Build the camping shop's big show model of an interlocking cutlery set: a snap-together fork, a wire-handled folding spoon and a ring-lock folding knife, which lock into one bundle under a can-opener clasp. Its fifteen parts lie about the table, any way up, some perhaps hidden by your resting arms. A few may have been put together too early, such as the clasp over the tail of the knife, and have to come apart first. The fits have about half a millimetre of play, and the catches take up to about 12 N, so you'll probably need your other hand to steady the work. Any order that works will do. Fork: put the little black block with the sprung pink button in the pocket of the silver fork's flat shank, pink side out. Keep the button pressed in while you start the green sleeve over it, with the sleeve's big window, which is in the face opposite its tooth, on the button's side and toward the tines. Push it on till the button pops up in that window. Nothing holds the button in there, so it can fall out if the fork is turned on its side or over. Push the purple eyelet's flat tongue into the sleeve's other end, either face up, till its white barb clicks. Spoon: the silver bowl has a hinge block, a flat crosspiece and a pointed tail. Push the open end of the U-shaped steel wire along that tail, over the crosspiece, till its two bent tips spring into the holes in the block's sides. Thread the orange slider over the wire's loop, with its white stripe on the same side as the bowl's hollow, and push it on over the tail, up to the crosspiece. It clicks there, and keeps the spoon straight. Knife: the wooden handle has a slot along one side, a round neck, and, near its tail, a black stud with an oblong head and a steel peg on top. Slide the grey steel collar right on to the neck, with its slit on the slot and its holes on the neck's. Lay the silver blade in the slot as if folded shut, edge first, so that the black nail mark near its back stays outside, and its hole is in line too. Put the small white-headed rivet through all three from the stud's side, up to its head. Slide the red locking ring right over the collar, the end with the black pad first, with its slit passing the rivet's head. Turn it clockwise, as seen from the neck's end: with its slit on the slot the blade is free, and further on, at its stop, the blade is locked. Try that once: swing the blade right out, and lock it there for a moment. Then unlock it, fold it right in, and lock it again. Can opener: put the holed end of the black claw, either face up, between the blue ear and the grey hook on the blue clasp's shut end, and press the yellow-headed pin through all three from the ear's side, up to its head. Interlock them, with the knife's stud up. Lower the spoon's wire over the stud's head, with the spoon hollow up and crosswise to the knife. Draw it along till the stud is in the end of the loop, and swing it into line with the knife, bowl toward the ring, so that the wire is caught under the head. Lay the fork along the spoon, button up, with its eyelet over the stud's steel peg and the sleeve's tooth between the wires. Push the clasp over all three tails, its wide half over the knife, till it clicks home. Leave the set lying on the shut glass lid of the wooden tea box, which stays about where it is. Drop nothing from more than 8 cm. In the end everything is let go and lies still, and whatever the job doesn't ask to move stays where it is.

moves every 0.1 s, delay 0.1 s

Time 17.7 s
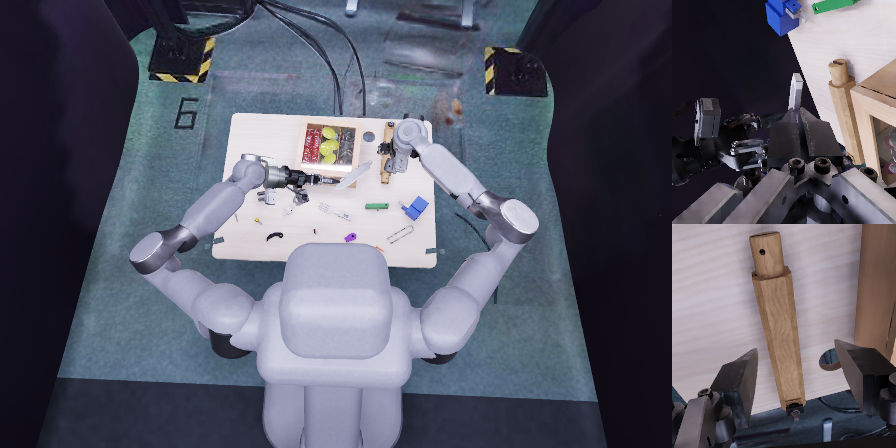C572 R549812410494595529402489515055e610733318 L505798380590543508458580542004e384751302

R505520505498499494500 L489500497502510502497e497472519
R501519504498499495500 L488500500502509503497
R500516502498499497500 L489500501502506503497
R500511501e494492507 L495499500501504501497
R500510500499499499500e496490506 L495499499501505501497e501481512
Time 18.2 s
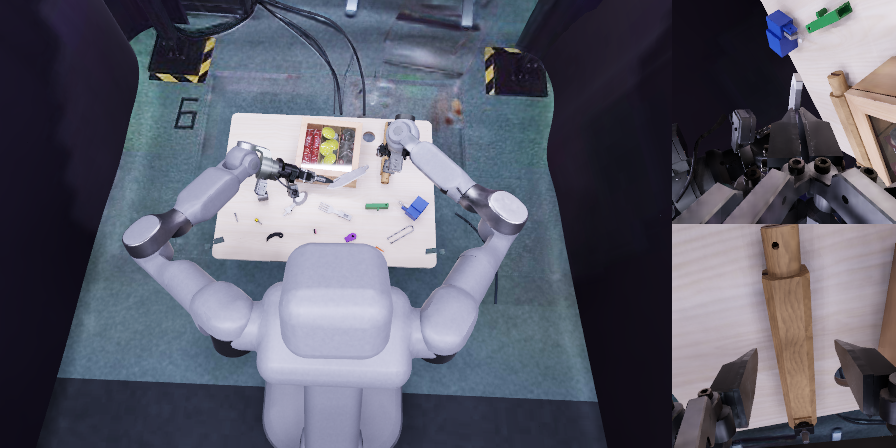C572 R551820412501596526401497514055e605732323 L500797379589546497462578550004e383741310

R502507502 L494500499501506501497e501478515
R500508501 L493499500502506502497
R499508500499500499500 L494500500502505502497
R499509499e495493506 L496499500501504501497
R499508499e495490506 L495499499501505501497e503480513
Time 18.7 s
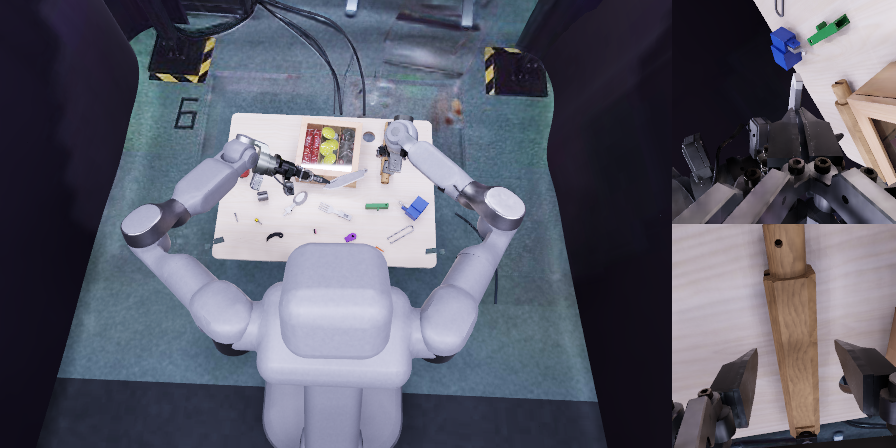C572 R551824413502597526401498513055e603730325 L498796378587547489466576556004e384734314

R502506501 L495499499501505501497e504476514
R500503501 L496501501501502502497
R499502500 L499501501
R498501499
R499501499
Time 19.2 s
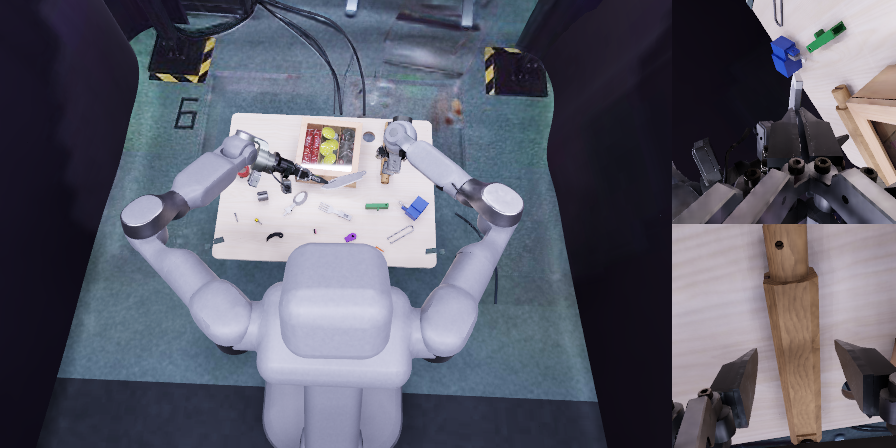C572 R551826413502597525401499513055e602728326 L496796378586549486467575558004e385728318

R499501499
R499501499
R499501499
R499501499
R499501499
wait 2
R499507501500499499500
R499513503
R500512501
R502511501
R501510502e496494504
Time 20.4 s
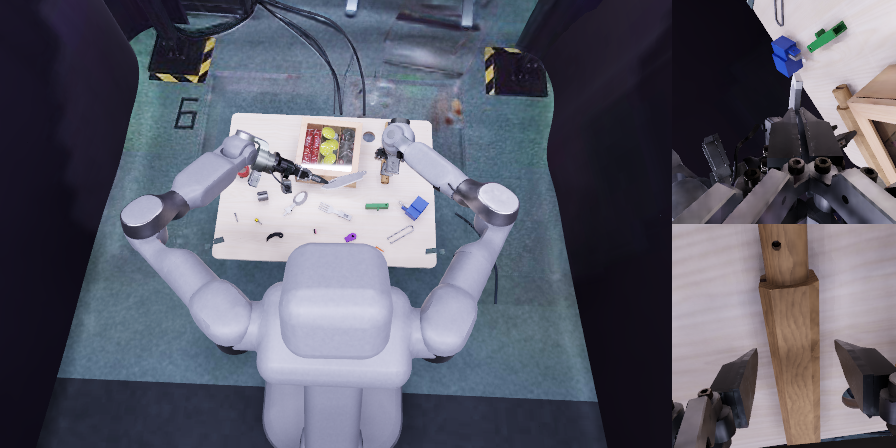C572 R551829414503597526401500512055e601729327 L496796378586549486468575558004e385728318

R501510501e495492505
R504506503
R503505503
R501506503
R501507502
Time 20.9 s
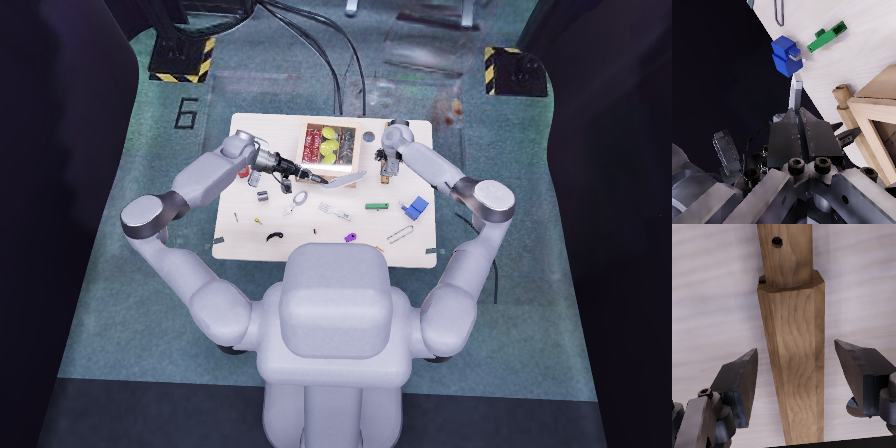C572 R551833415503597526401500512055e599728329 L496796378586549486468575558004e385728318

R501506501e496493504
R502504500e497491504
R503500502
R502499502
hold
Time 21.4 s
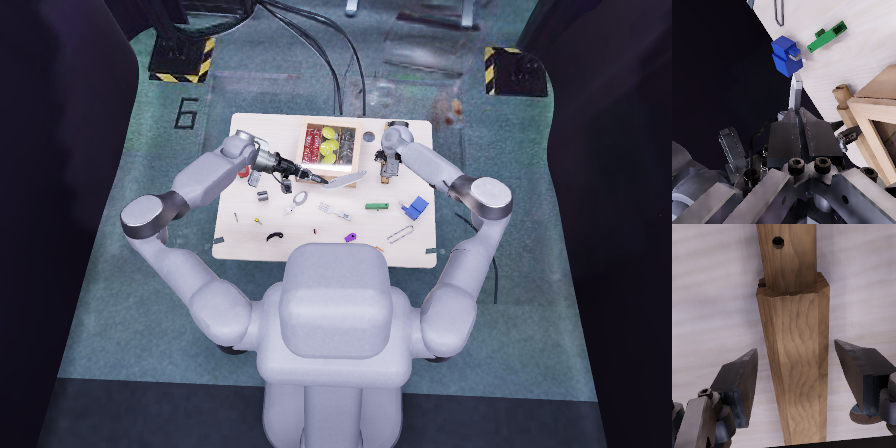C572 R551835415503597525401500512055e597727330 L496796378586549486468575558004e385728318

hold
R500500501500500500460
R500500500500500500460
R500500500500500500460
R501500500500500500461
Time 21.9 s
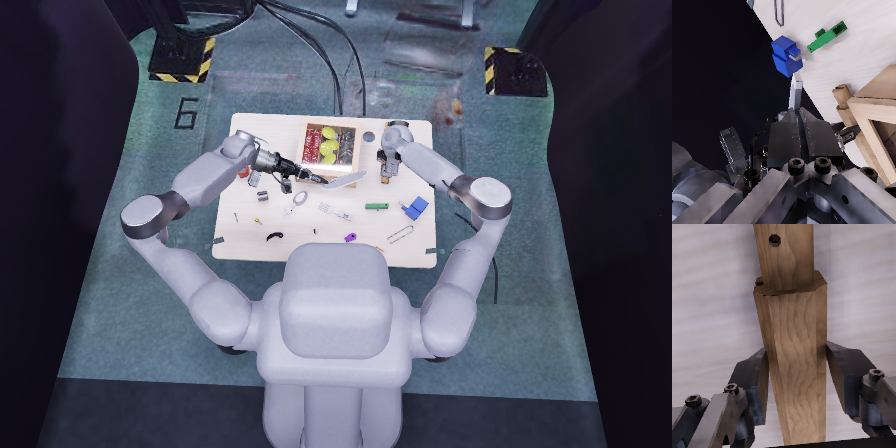C572 R551835416503597525401500512040e598726330 L496796378586549486468575558004e385728318

R501500500500500500461
R501500500500500500460
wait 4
R500487500 L497499500
R500474500 L495499500
R499467500501506500490 L493499501
R498468499502511500490 L492499501e500484505
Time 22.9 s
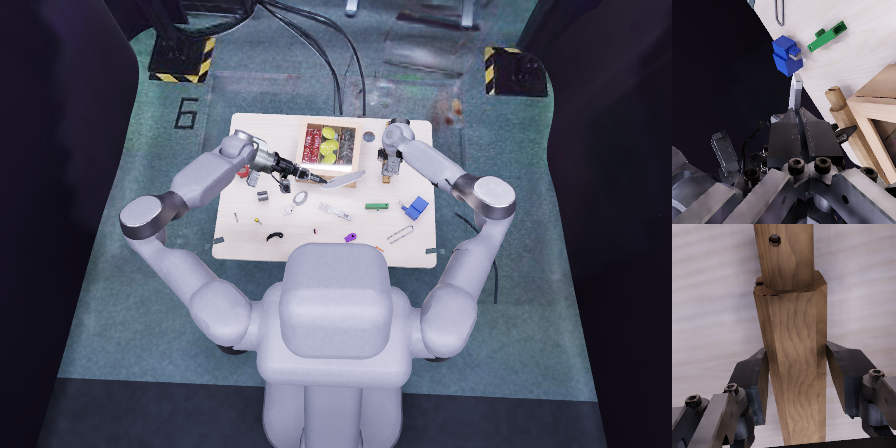C572 R552830414504597524401500514040e599724329 L495796377586548486468575558004e385727317

R497479492501514500490 L490498501e500481505
R496487488500517501490 L488499500
R496494485500518501490 L488498501
R496497484500518500490 L488498501
R496500482500518500490 L486498501e499486502
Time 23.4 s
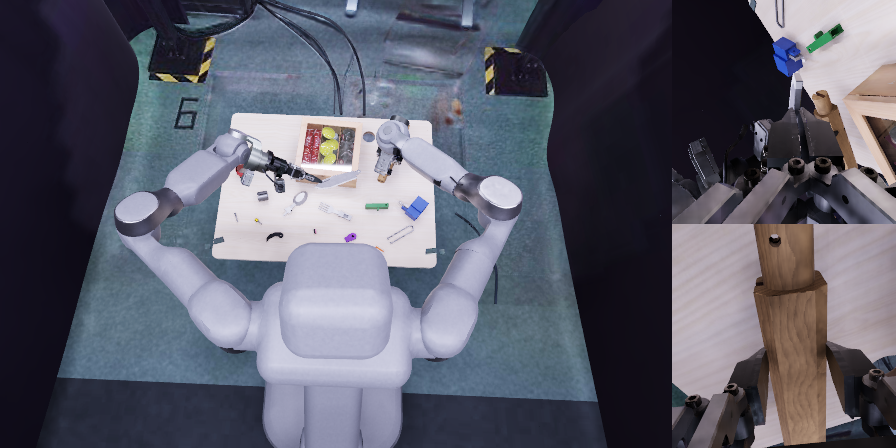C572 R551823409511597523410500543040e600723329 L491794378586548485468575558004e383722318

R495501482500517500490 L486498501e499484502
R494503482500517500490e496499503 L485498501
R494505484500518501490e494498504 L485497501
R497512490500512500490 L488498501
R499516496500507499490 L491499502e501490503
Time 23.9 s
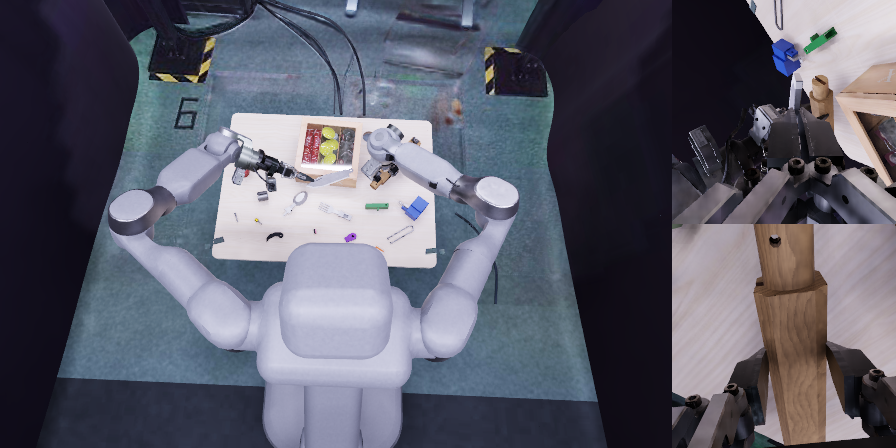C572 R549825401517597519428499569040e599724329 L484792378586548486468575558004e382717317

R499518497500505500490 L493499501e503488505
R499513498500504500490 L495500501
R500510499e494497504 L496500500
R499508500e494495504 L497499500
R500506502 L496499501
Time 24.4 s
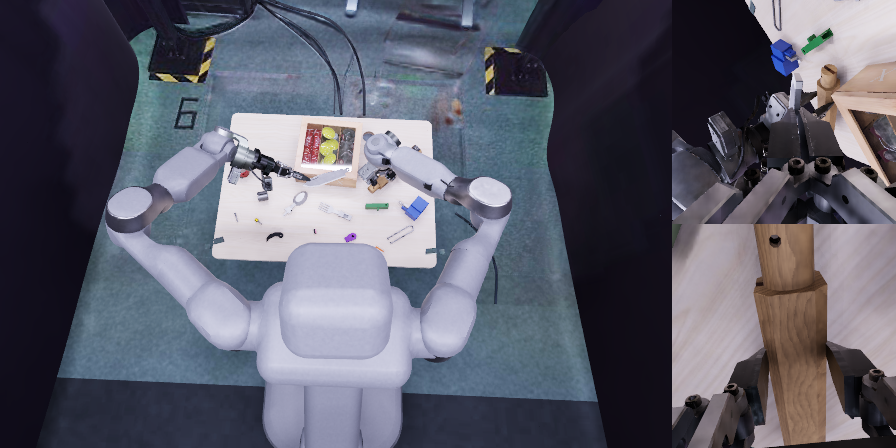C572 R549832399518597517433500574040e597726330 L482792378586548486468575558004e382713317

R500505502 L495500501e503491504
R499505500 L495500501e504489505
R499505500 L495501500
R499504501 L495499500
R499502501e497495503 L496499500
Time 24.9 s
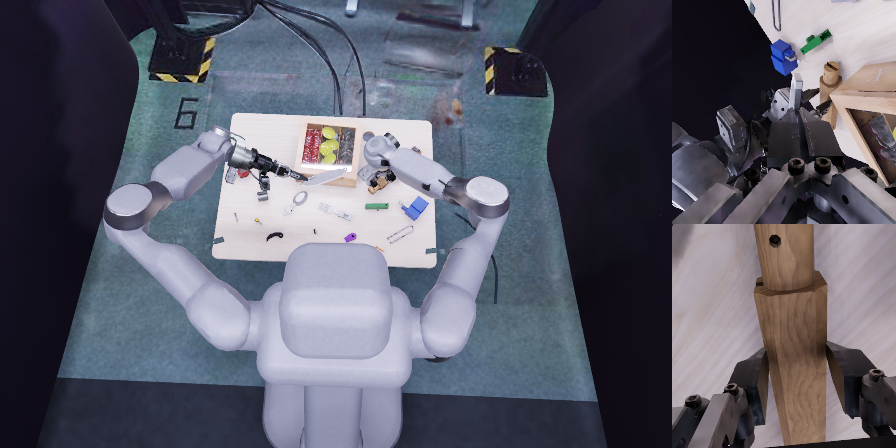C572 R549835399519597517433500574040e596726331 L480791378586548486468575558004e383710318

Re497494503 L497500501
L498501501e503496504
Le503496504
hold
hold
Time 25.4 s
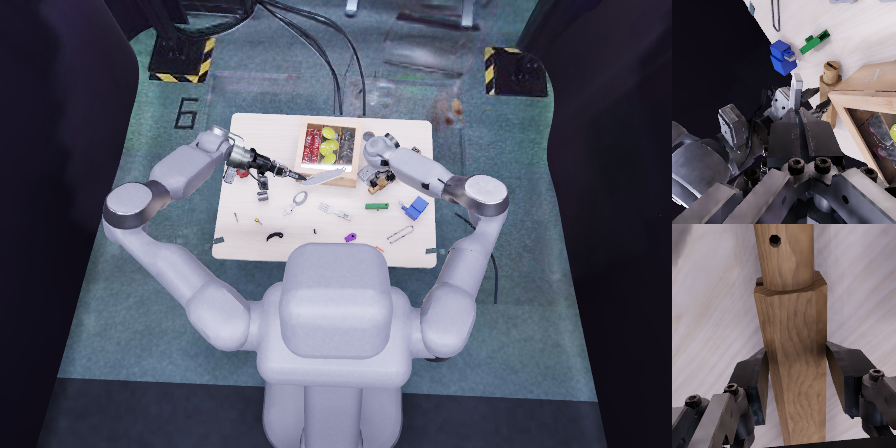C572 R549835399519597517433500574040e595725331 L479791378586548486467575558004e383709318

hold
R499499500500500500516
R499499500500500500516
R500500500500500500515
R500501499500500500506
hold
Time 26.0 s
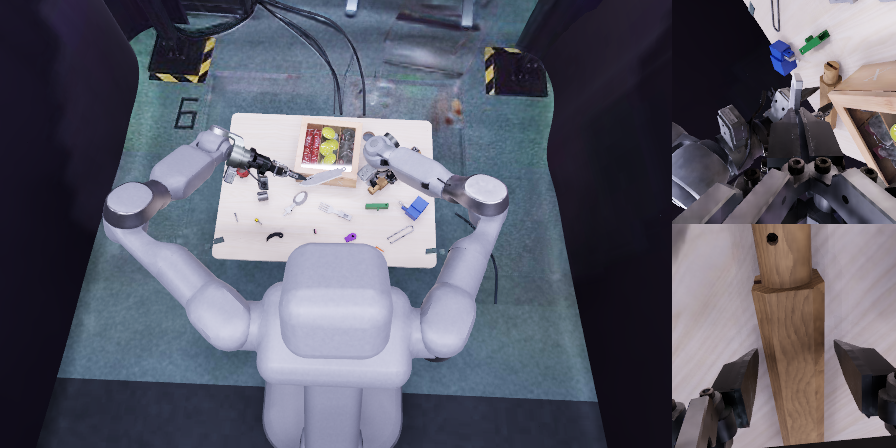C572 R549835400519597518433499574055e595725331 L479791378586549486468575558004e382709317

hold
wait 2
R498491497 L511505497501494501497
R496480495 L523510494503487503497
R496478498495500505500 L532511485503485503497
R498482501491500509500 L537510482504485503497
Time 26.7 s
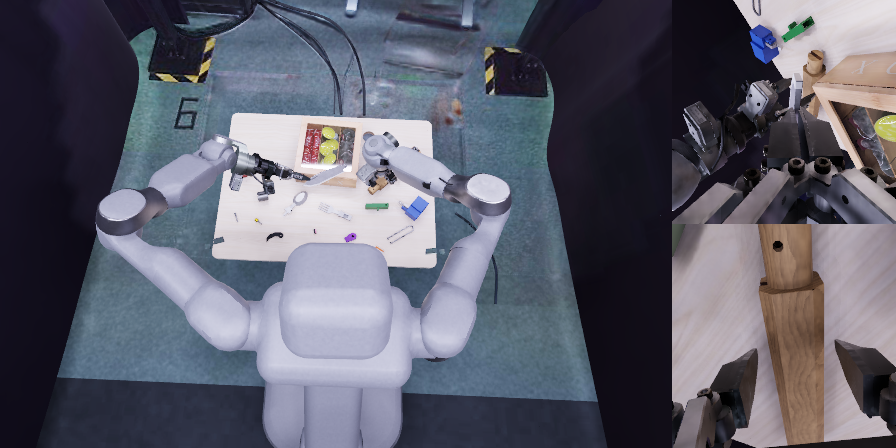C572 R547831398517597516432500574055e596723331 L483795379585552500456571555004e379710314

R507486506490501510500 L538510482504484503497
R508488506490501511500 L538510482504484503497
R509489507489502512500e501494501 L538510481503484504497
R509491507489502512500e496494503 L537511482503484504497
R510494508495501505500 L527505484502492501497
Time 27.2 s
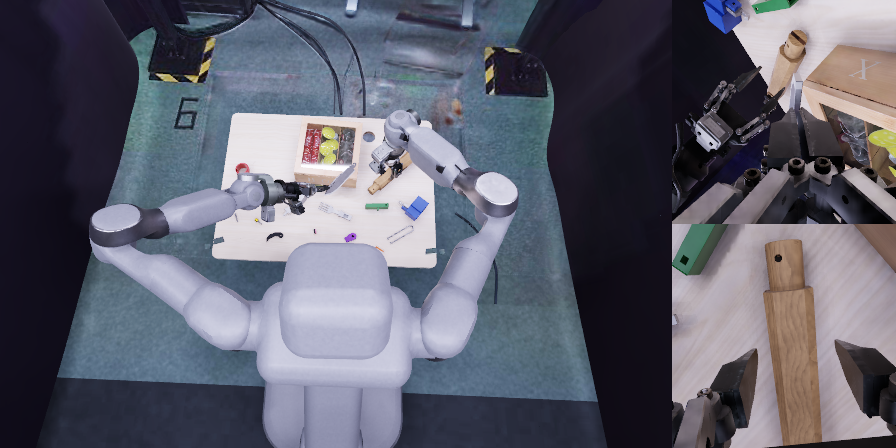C572 R548824399493600495432499574055e597721331 L501803375573558535432561541004e376715309

R508496506495501504500 L523504485501494501497
R503496503493500507500 L518507495503490503497
R506496506493501506500 L525506488502491501497e512520513
R505499504496501504500e490496505 L516504491501495500497e508517507
R501503502498501502500e492494505 L513502493501496501497
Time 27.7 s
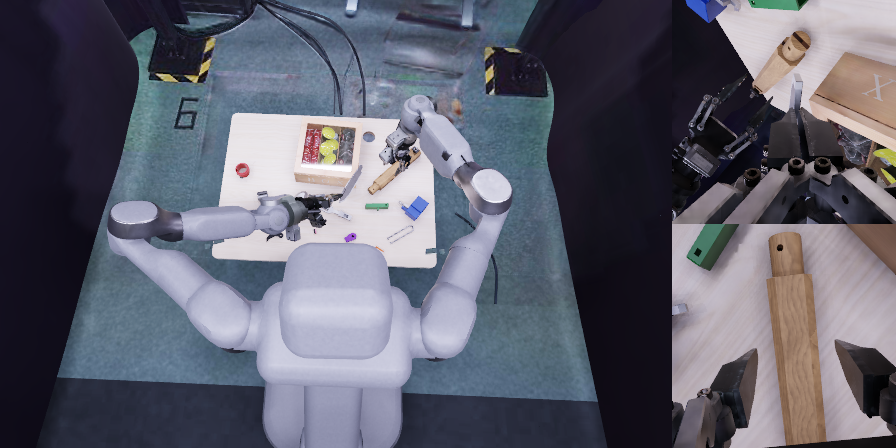C572 R550822401483598486433499574055e594721332 L510806370567559546426558533004e381721315

R504505500498500500500 L510502498502495502497
R501505500 L514501493501496500497
R500505499499500501500 L510501496501496500497
R500504498498499501500 L509501496501498501497
R500504499e494496503 L508500497501498501497
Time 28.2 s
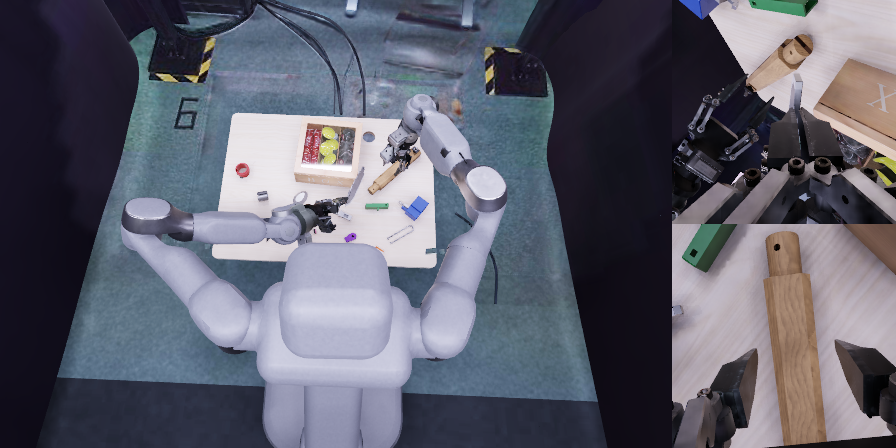C572 R551824401483597484433500574055e592721334 L513808370561559553422556528004e385725318

R499504500499500501500e495495503 L507500498501497500497
R502503500 L507500497501497500497
R502502500499500501500 L506500498
L505499498
L502498500
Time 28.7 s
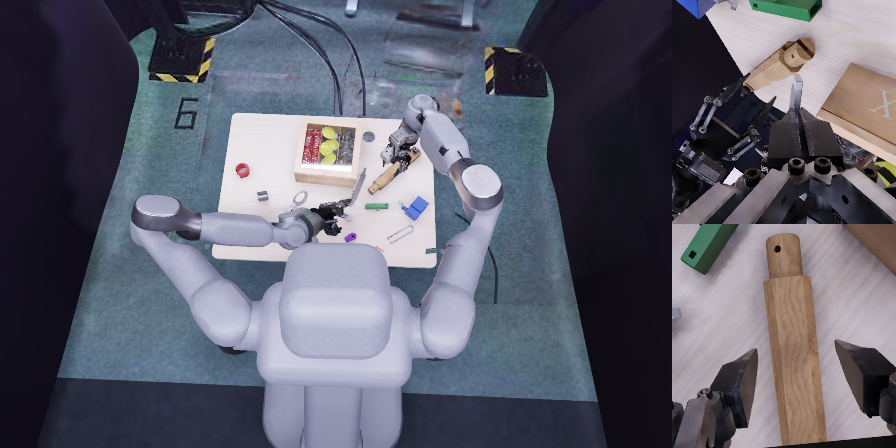C572 R550825401481597483433500574055e590720334 L516809369558560556420555525004e388728321

L501498501
L501498501
L501498500
L501498500
L501498501
L501498501
L501498500
L501498500
L501498500
L501498500
L501498500
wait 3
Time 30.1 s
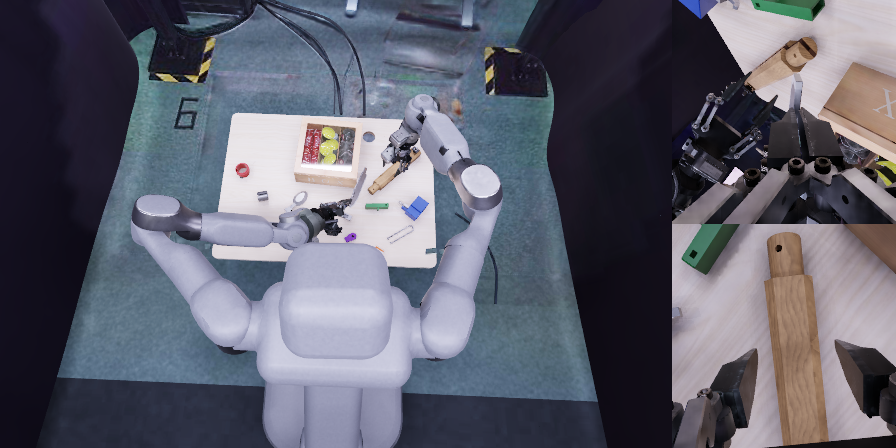C572 R550825401480596482433500574055e590721335 L516808369558559556420555525004e389728321

hold
R499507499
R498513497
R498512497
R499510498
R499509499
R499510499
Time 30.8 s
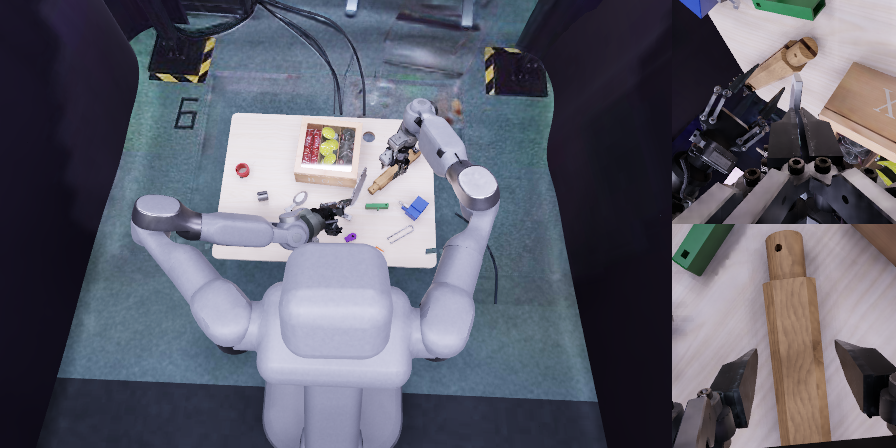C572 R549830400480596482433500574055e589723335 L516808368558559556420555525004e389728321

R500508499e495498502
R499507499e495497502
R502507500
R500506500
R500505499
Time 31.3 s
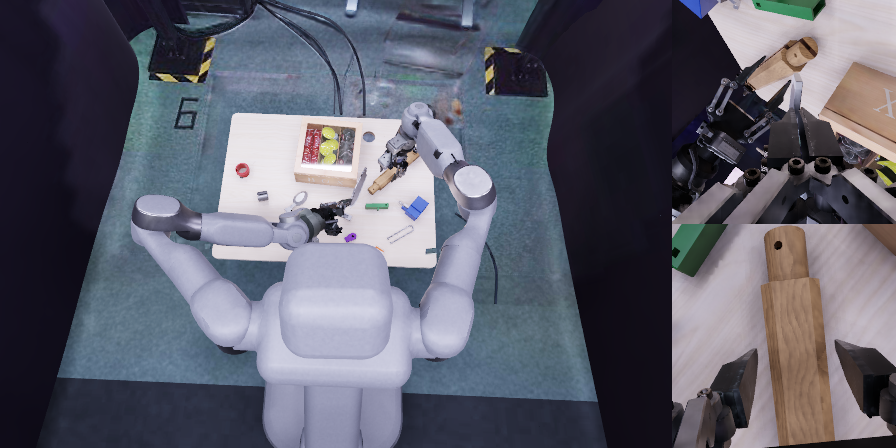C572 R549833399480596482433500574055e588723335 L516808368558559556420555525004e389728321

R500504500
R500503500
hold
hold
hold
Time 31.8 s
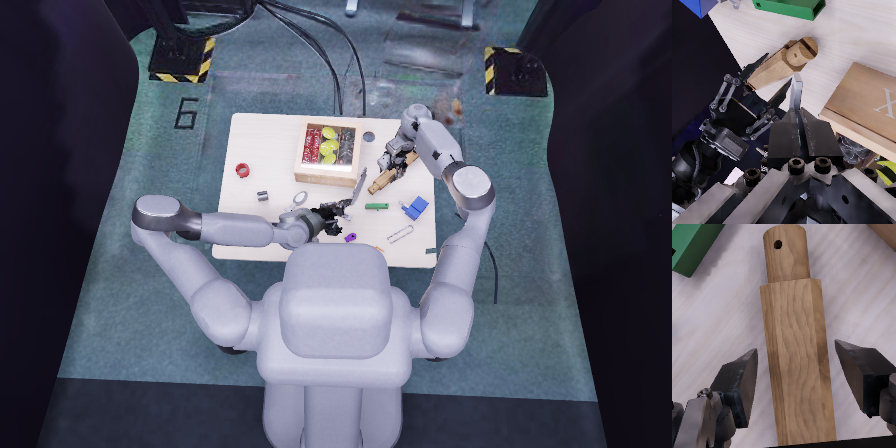C572 R548835399480596482433500574055e587724335 L516808369558559556420555525004e389728321

hold
R501500500500500499460
R501500501500500499460
R500499501500500499460
R500499500500500500461
R500499500500500500460
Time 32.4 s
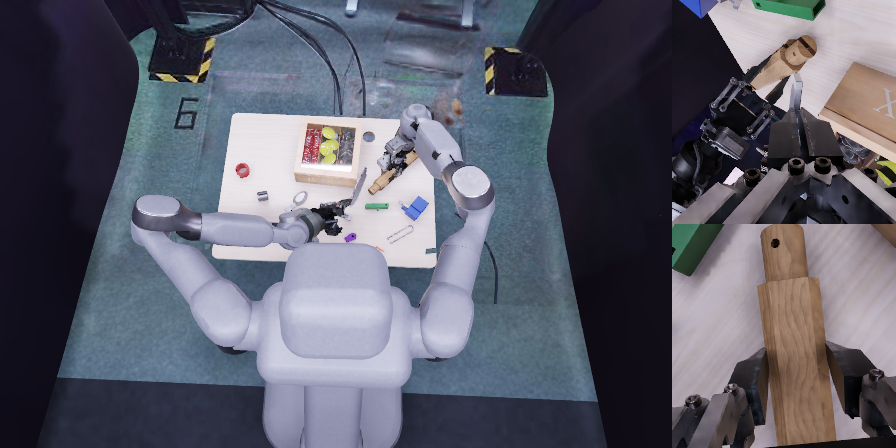C572 R549835399481597482433501574040e587724335 L516808369558559556420555525004e389728321

R500499501500500500460
hold
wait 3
R500487500 L499500501
R500474500 L499499501
R509467503500505502490
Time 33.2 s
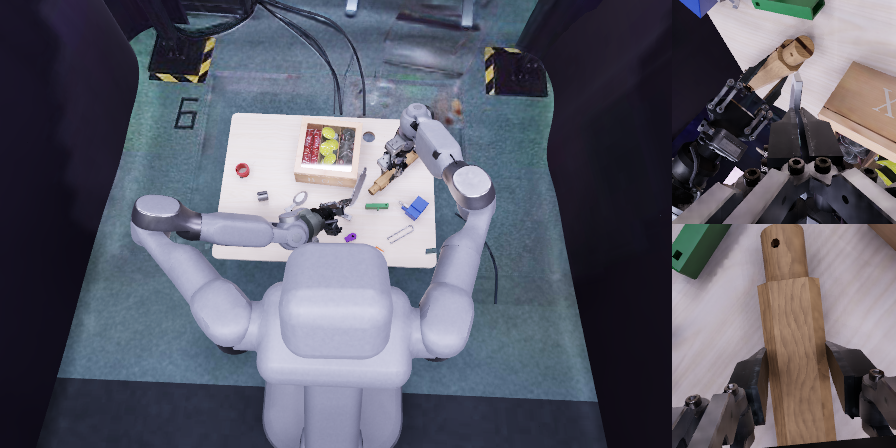C572 R549831398482596481433502574040e589722335 L516808369558559556420555525004e388728321

R517467503499510505490 L500498500
R516481502494530499490
R507493502490547492490 L499498500
R497498500488551490490 L499498500
R499499499487551490490
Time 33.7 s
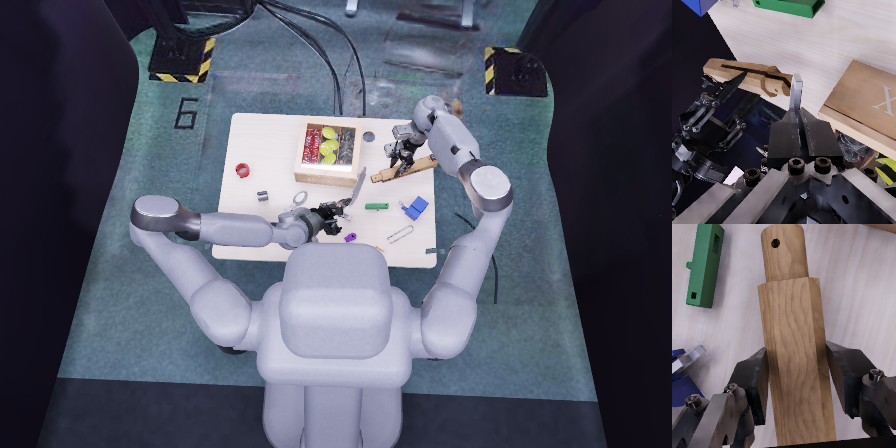C572 R552823399476596483478512597040e596718332 L516808369558559556420555525004e388727321

R512491499490536498490 L499499500
R523485500495521505490 L499499500
R535481500496518507490 L499498500
R534481499496518507490 L499498500
R531481498496517508490 L499498501
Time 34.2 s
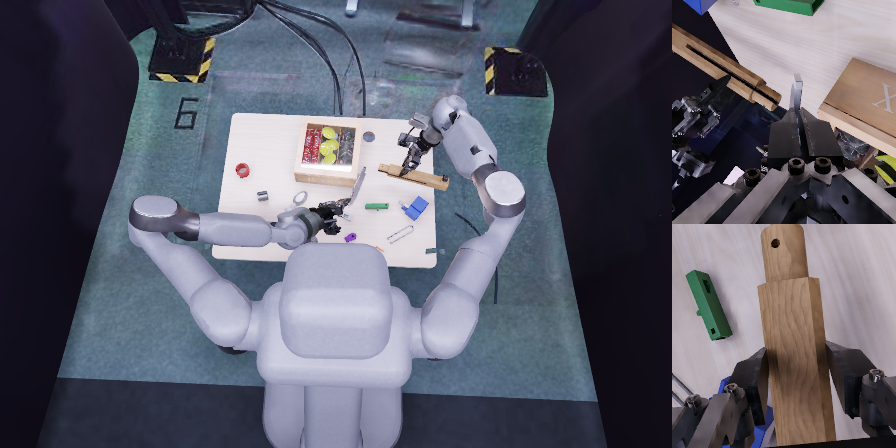C572 R562816398463592484532529590040e604717327 L515807369558559556420555525004e387727320

R531480497496517508490e524490483 L500498500
R532481495496518507490e525489482 L500498500
R535481494496517506490 L499498500
R531480490496517507490 L499498500
R527480487496517507490 L499498500
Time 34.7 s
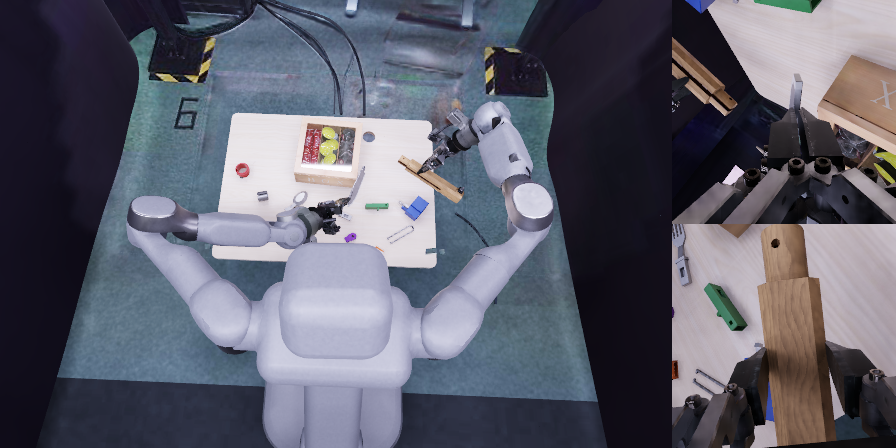C572 R576807395447584491552541574040e617714316 L514806369558559556420555525004e387726320

R514483480496517508490
R501487474496517508490 L501500500
R484497474496516508490e527494463
R473504478496516508490e519488472 L502501500
R469509479495515507490 L502502500
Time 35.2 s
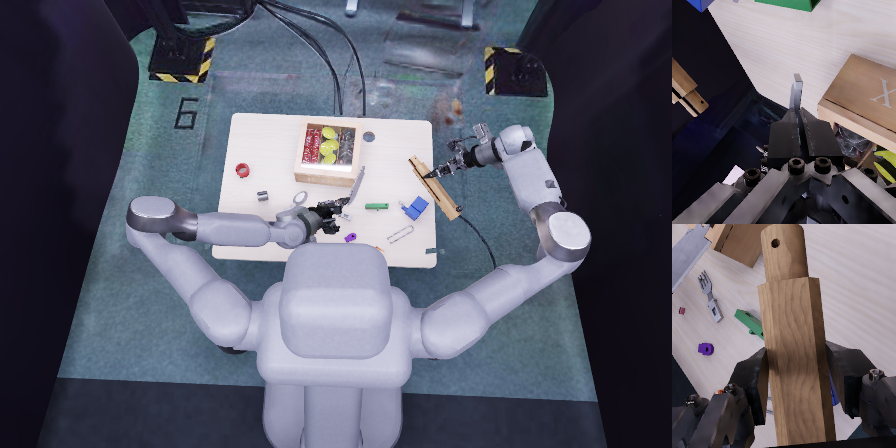C572 R575802387435576504565553554040e629713300 L514806369558559556420555525004e387726320

R470511482495515506490 L502503500
R468512485495515507490 L502503500
R466511486495515508490 L502502500
R466512488495515508490 L501502499
R466512490495515508490e503502493 L501503500
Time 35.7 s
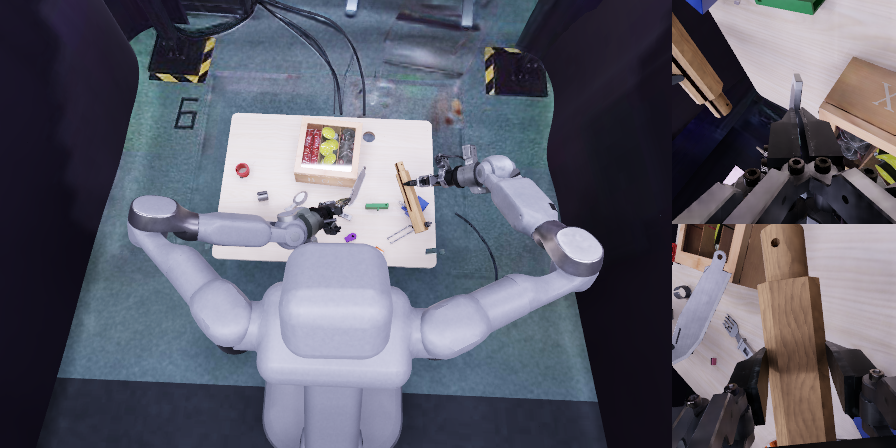C572 R560807382429568519570565529040e634712292 L515807369558559556420555525004e387727320

R465512492496515508490e501501497 L501503499
R467514491495515507490 L501503500
R466514491495515507490 L501503499
R467514492495514507490 L501503499
R477508493497508505490 L501503499
